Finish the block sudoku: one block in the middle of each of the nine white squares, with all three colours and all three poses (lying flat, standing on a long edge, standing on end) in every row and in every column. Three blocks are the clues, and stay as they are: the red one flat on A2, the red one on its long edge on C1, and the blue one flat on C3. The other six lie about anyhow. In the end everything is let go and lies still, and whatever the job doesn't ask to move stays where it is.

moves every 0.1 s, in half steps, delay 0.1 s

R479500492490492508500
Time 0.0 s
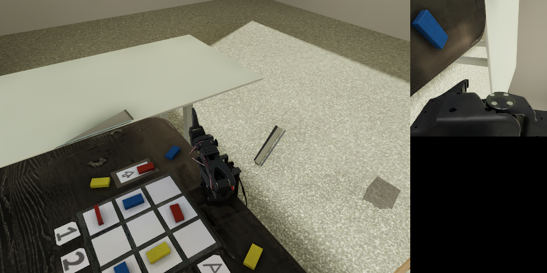C540 R490650438468543585512590459115

R459504486480486515500
R448504481474480516493
R447508475472480512493
R446510472469482510491
R446512470467482509495
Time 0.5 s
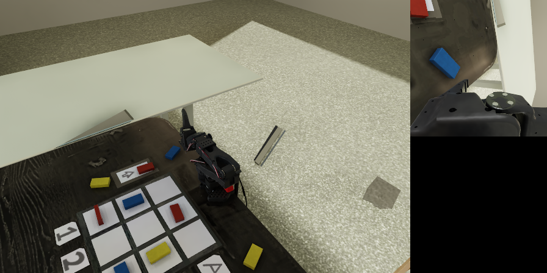C540 R478651433451555568511581443109

R450514463468484504494
R455516459467486499500
R457514453466486496492
R458514449466486496494
R474510467481492496500
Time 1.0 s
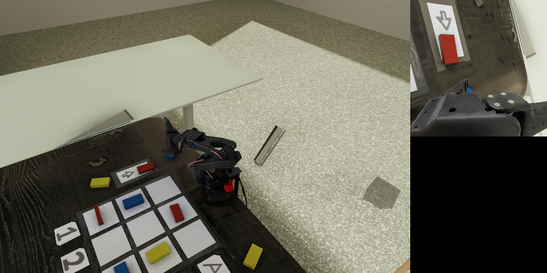C540 R465654423440568543518564425101

R478510465480492494495
R469512449472490491495
R477510460480492491500
R482510459481492489494
R478512444477492484494
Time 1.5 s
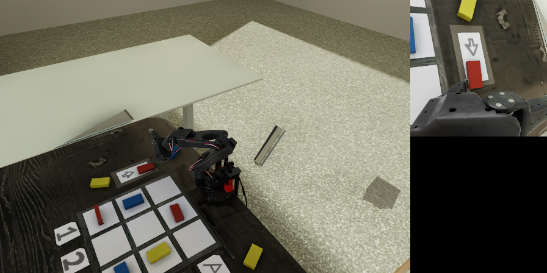C540 R456656411441578520530545416092

R483510451480494486500
R488510450483492486494
R489512439482492480495
R491510443485494483500
R497510444486494481493
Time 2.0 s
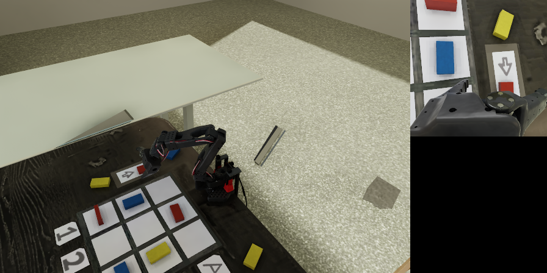C540 R451658395450587501542525413083

R500512437489494478493
R501512432489494478495
R508512432493494475493
R514510434495494475494
R515510437499496477500
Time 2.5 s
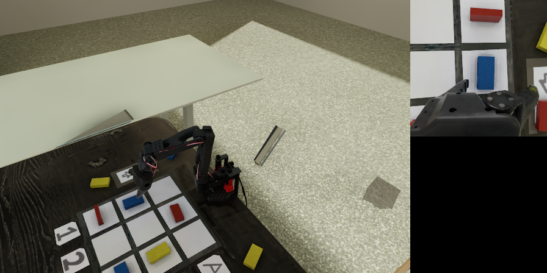C540 R452661377468594489551508414073

R508506464499498487500
R515508464502498487494
R525510449502498480494
R528510439505496479500
R531508441506498480493
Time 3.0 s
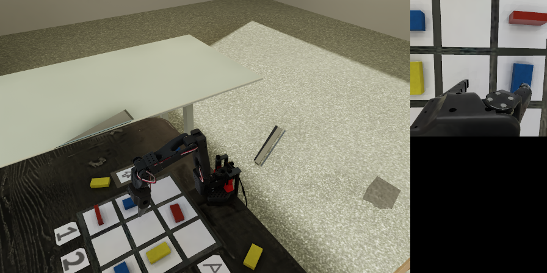C540 R455663364482598488555500417066

R536508445510496482493
R538508446511496484495
R523506467508498489500
R525506474508498491494
R533508474510500490495
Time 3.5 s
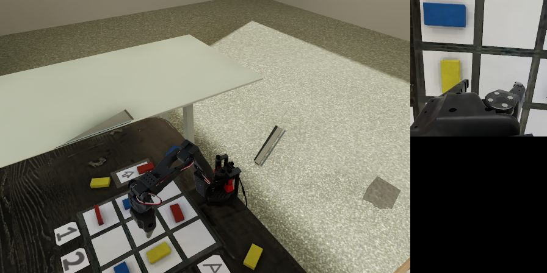C540 R464665349497600495559497419058

R531508473510498492500
R524506480510502492500
R520504485509500494500
R513502492505500496500
R511502495505502496500
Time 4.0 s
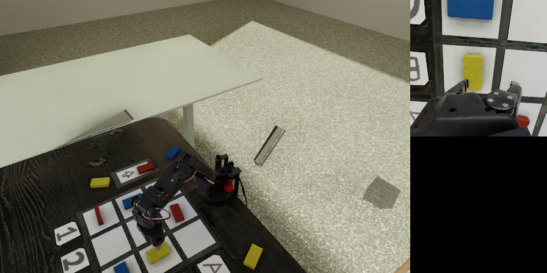C540 R471666342503600501560499420054

R512504496505502496500
R512504496505502496500
R509502497507502497500
R511502495505500496500
R512504496
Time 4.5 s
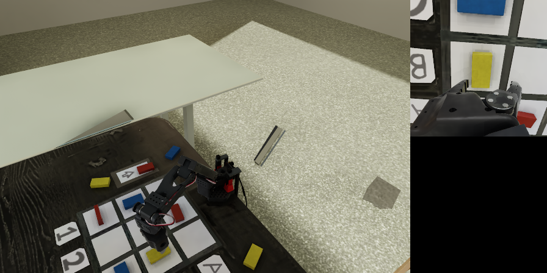C540 R474666340504600504561501421054

R506502502
R501502503
R499500504
R501502506
R499502504
R498500503
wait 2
R501502503
R496504502
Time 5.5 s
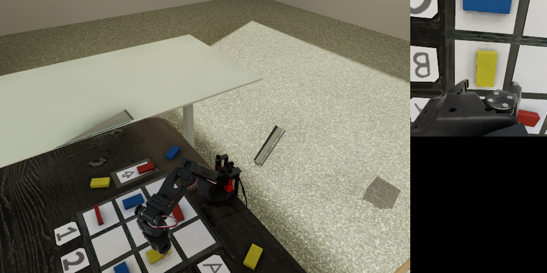C540 R475667339504600505561501421054

R491508499500502500500
R488510496497502501500
R490506498
R492508497
R495512497500500500500
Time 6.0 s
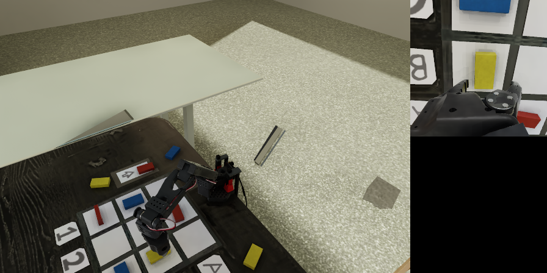C540 R475669339505600507560502420054

R496510499
R497508501504500498500
R498512503507502497500
R499510504505500496500
R498510503
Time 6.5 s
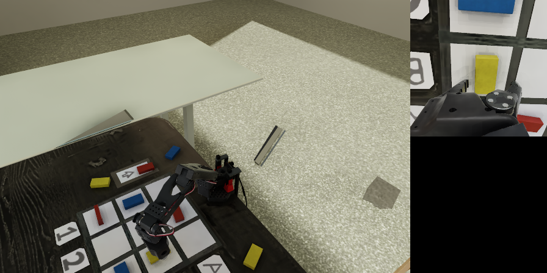C540 R475672339507599510560503420054

R497512501
R499514502
R497512501500502500500
R497512501
R497512501
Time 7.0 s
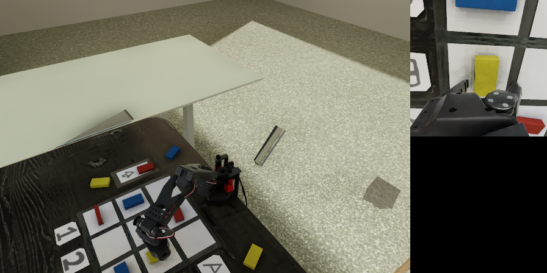C540 R475674340508599511560504420054

R496512499
R497514501
R497516501
R500500500
R500500500500500500500
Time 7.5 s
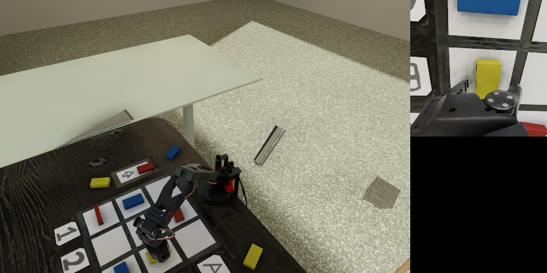C540 R475675339507599509560503420054

R498506499
R500504500
R497500505501502498484
R492498509501504498484
R489496509501504498490
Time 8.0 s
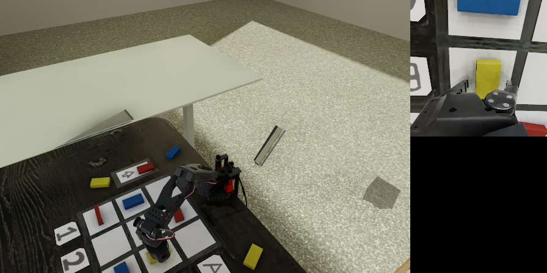C540 R474675339507599509560503420045

R491496506501502498460
R496500502501500498461
R496500499500500500472
R497500501499500502472
R497500501499500502472
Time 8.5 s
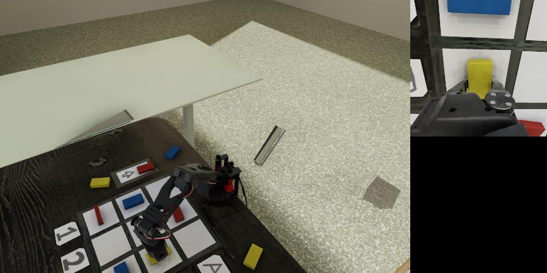C540 R474675340508599511558504419029

hold
hold
hold
hold
hold
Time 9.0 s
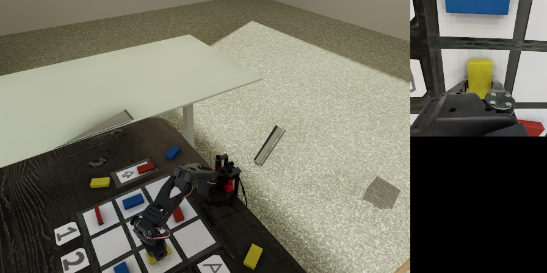C540 R473675340509599511558504419029

hold
R494478498492500504490
R489458495483500510490
R476464493473502518490
R472482495471502521490
R470492501471502521490
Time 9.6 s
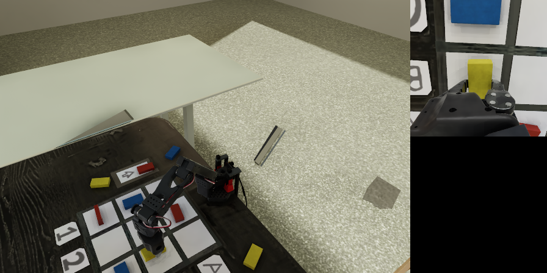C540 R470670339500600497558498418029

R471494499471500524490
R472494502471502524490
R472494502472502527490
R472494502473502528490
R473494503475502526490
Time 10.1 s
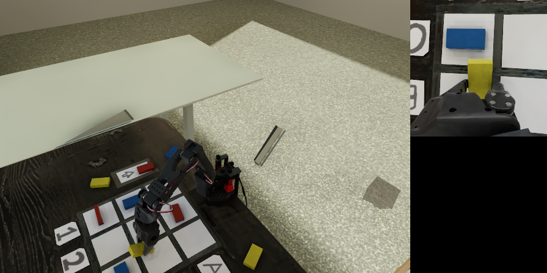C540 R462669339477593471559489420029

R472494505476502527490
R472494505478502528490
R472492505478502528490
R471492507478504528490
R473496508479504530490
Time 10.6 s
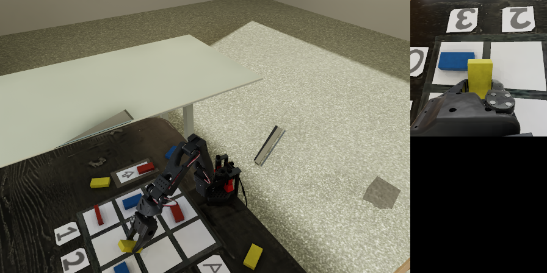C540 R454668340454575453560487421029

R474502509482504529490
R474502509485504529490
R476500510485504529490
R473496511484506530490
R472498512484506530490
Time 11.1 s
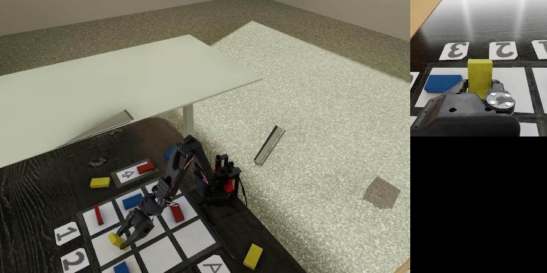C540 R446665342433548443561490421029

R472494509486506531490
R473490508486506531490
R483492503492504519490
R483500503493504517490
R481504506490506522490
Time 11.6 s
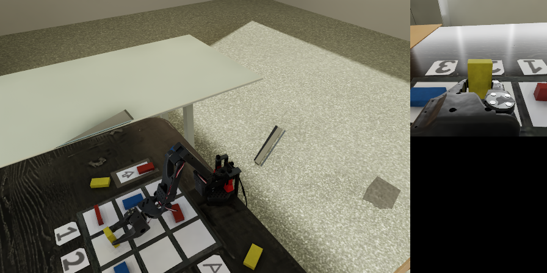C540 R441664344422525442559496419029

R484506509492506519490
R491506503496502509490
R496510499499500504490
R497510501498500506490
R497510501
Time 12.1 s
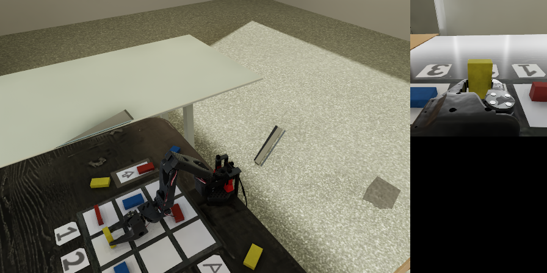C540 R439667345419515443557498418029

R496510499498502503490
R496504499
hold
hold
hold
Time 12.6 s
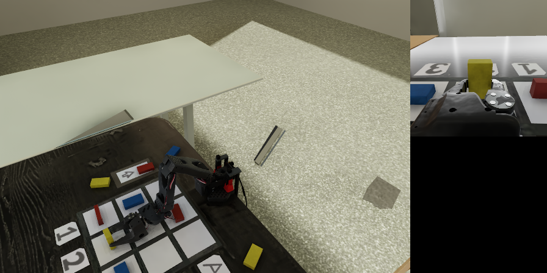C540 R438669345418512444557499418029

hold
hold
hold
R500502500500500500518
R500500500500500500518
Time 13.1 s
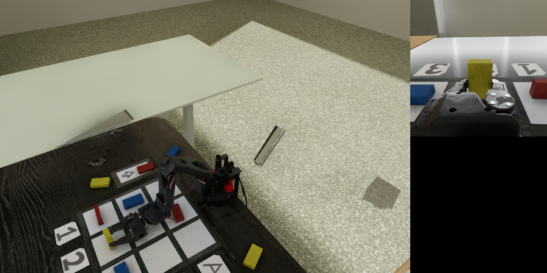C540 R438669345418512444557499418029

R500500500500500500515
hold
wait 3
R506498495501498498500
R512498486502494497500
R519486504501496498500
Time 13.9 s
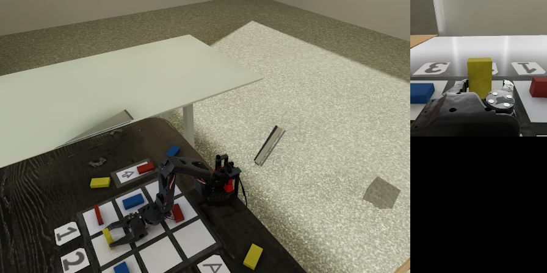C540 R438669346418512444557499418045

R524474524500502500500
R528474544504508498500
R527476555511510495500
R515486537508508496500
R506500541511512491500
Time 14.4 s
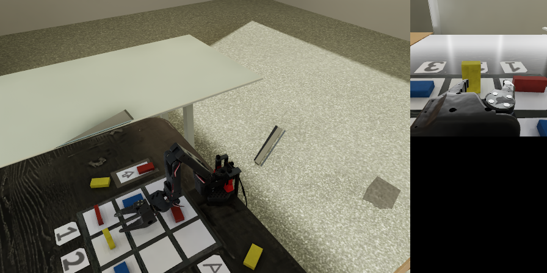C540 R444664354416517448553501415045

R504508561519520484500
R505508542514514488500
R505502542511514491500
R506504555515518486500
R506504541510514490500
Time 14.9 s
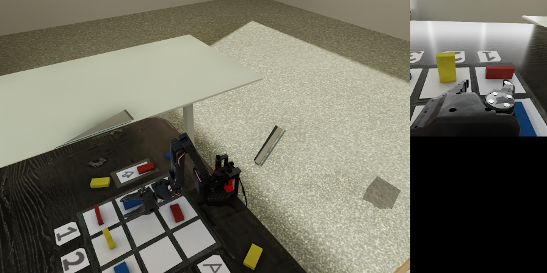C540 R444664367412530463541507409045

R510504531508510491500
R510508534510510490500
R510508531508510491500
R509506526506508492500
R506504516505506493500
